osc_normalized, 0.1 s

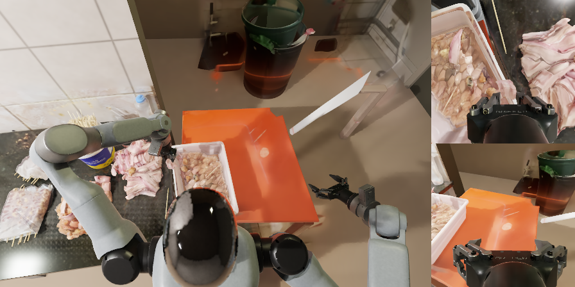R 298 -459 237, 74 33 -59, 38 -92 -3, 102. L 450 178 137, -1 0 -100, 26 96 0, 30. Camera -91 -23 1201, 51 -1 -86, -3 -100 0

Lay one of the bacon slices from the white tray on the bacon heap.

[0.000, 0.000, 0.000, 0.000, 0.000, 0.000, -1.00, -0.035, 0.075, 0.008, 0.002, -0.007, 0.034, 0.48]
